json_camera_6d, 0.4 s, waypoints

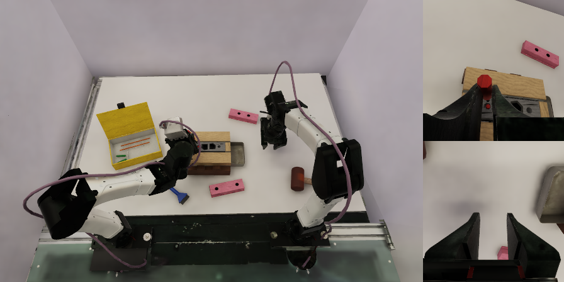R 223 16 982, -1 28 96, -100 -2 0, 38. L -80 -20 914, 5 -74 68, 95 -18 -26, 13. Camera 944, 0 -52 -85
{"right": {"position": [0.223, 0.016, 0.982], "rotation": [-0.015, 0.959, -0.284, -1.000, -0.016, -0.003], "gripper": 0.038}, "left": {"position": [-0.080, -0.020, 0.914], "rotation": [-0.311, -0.653, -0.690, 0.949, -0.177, -0.259], "gripper": 0.013}}

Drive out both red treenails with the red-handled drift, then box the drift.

{"right": {"position": [0.223, 0.016, 0.982], "rotation": [-0.014, 0.959, -0.283, -1.000, -0.016, -0.003], "gripper": 0.038}, "left": {"position": [-0.082, -0.018, 0.916], "rotation": [-0.306, -0.701, -0.644, 0.950, -0.177, -0.259], "gripper": 0.000}}
